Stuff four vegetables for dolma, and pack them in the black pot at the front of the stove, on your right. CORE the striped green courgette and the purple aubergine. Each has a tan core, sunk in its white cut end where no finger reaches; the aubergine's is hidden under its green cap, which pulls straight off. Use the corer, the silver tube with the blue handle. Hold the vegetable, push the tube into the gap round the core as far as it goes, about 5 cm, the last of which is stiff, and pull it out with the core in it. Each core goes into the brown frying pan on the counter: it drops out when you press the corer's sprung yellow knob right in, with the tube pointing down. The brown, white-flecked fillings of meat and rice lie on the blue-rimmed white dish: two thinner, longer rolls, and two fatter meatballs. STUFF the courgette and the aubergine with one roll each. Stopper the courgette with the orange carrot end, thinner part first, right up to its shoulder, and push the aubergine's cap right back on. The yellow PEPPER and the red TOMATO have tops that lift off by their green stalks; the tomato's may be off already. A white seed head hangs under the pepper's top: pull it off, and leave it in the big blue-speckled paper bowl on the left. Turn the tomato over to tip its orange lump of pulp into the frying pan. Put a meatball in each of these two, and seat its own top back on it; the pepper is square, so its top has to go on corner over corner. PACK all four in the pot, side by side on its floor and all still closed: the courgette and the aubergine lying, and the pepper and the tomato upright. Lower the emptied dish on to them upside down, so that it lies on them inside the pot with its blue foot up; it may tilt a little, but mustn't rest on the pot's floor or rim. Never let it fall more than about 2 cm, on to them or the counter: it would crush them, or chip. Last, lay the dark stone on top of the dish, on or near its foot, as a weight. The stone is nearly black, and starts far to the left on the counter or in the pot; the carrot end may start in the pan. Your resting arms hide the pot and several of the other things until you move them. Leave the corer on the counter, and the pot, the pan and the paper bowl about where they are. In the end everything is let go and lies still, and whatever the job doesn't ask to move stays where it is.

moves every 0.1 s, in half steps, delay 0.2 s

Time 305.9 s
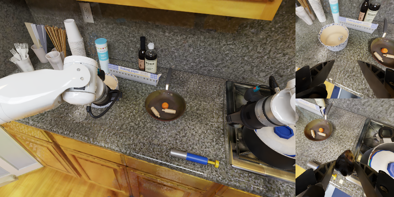C546 R577627341496587549600499509042e599559228 L456630370499582557600501500065e391565286

R565492488e498492474
R571490487
R569488489
R569494487e500498482
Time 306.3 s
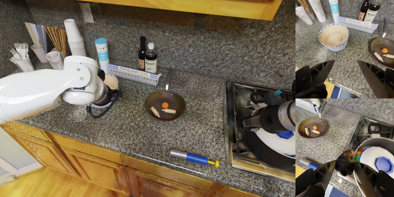C546 R592627338496587549600500509042e601562222 L456630370499582557600501500065e391565286

R568494485e499494484
R567490487
R561490489
R557494488
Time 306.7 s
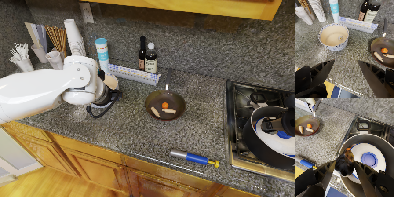C546 R604627335496587549600500509042e601562220 L456630370499582557600501500065e391565286

R553496489e489480498
R547496492e484470503
R545492490
R528490496
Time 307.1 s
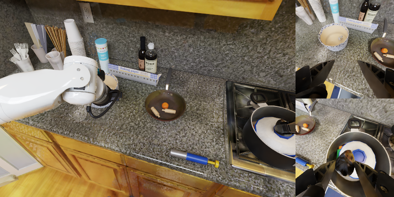C546 R614627333495587550600501509042e601561218 L456630370499582557600501500065e391565286

R521494495
R520496496e485474507
R521496495e482468510
R515494495
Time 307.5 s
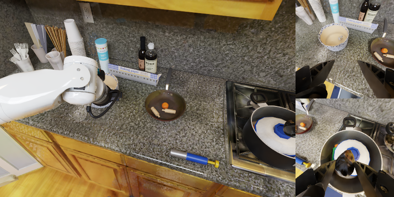C546 R620627332495587550600501508042e600559219 L456630370499582557600501500065e391565286

R512492499
R512494499
R516496499e488482509
R512500497e486480511
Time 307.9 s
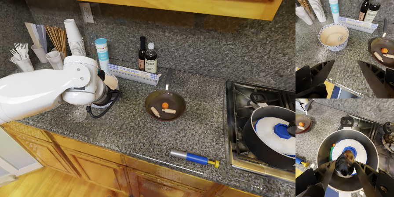C546 R623626331496586550600500508042e597555220 L456630370499582557600501500065e391565286

R511498495
R506498499
R502498500
hold
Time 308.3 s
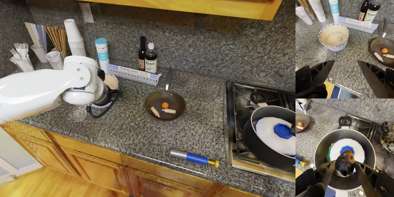C546 R625626330496587550600500508042e596553222 L456630370499582557600501500065e391565286

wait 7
R501504514
R502510528
R502518538
R505522540
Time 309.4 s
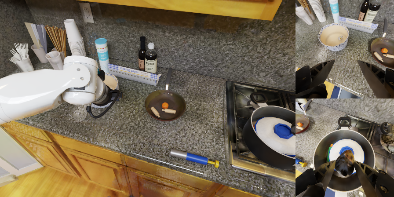C546 R626627332496586550600500508042e596553223 L456630370499582557600501500065e391565286

R504518526
R503522514
R503524514
R503522512e498502519
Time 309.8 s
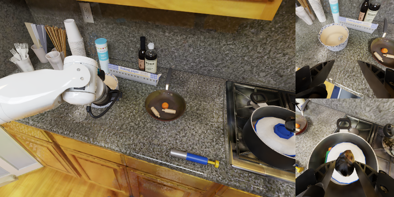C546 R626630338496587550600500508042e596554230 L456630370499582557600501500065e391565286

R501520506
R504518499
R502520498
R500518498
